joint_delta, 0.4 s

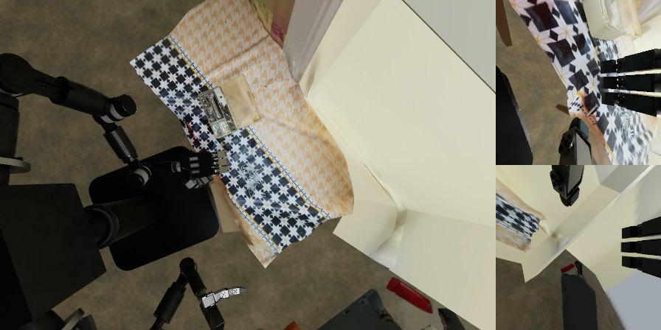R joints 95 -73 -123 -49 86 -126 -10, 344 -468 196, 92 0 -39, -1 100 -3, 114, tips -112 -40 144, -161 -174 131, -136 -196 131, -109 -214 123. L joints -106 -86 -9 54 88 -78 65, 399 36 8, 19 -6 -98, 92 37 16, 55, tips -112 60 135, -117 124 134, -92 142 134, -67 160 128. Camera 519 -35 1200, 2 4 -100, 93 -37 0

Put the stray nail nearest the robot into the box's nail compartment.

Rt500500500i501501500m501501500r500500500 L500497499490502502493499t500500500i500500499m500500499r500499500
